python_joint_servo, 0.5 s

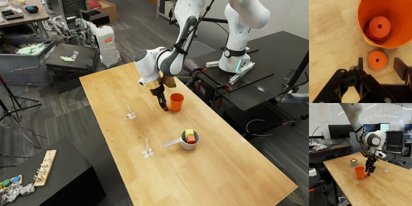R joints 5 43 1 -104 10 127 19, 546 92 32, -34 12 -93, 34 94 -1, 59. Camera 935 747 755, -32 -66 -68, -89 45 -1
arm.servo_j([0.093, 0.748, 0.018, -1.810, 0.168, 2.223, 0.331])
arm.gripper.move(0.059)

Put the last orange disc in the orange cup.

arm.servo_j([0.098, 0.760, 0.019, -1.834, 0.171, 2.284, 0.331])
